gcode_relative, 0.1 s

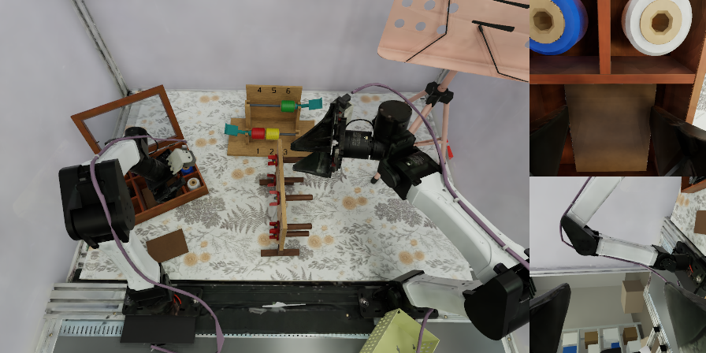R 240 -25 351, 18 98 -12, 9 -14 -99, 86. L 326 340 28, 17 -37 -91, -88 -47 2, 75. Camera -125 44 896, 50 0 -87, 1 -100 1

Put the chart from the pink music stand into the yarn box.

T1 G91 G1 X0.0 Y0.0 Z0.0 A0.0 B0.0 C0.0 S87.0
T2 G91 G1 X0.4 Y0.1 Z0.0 A0.0 B0.0 C0.0 S59.6
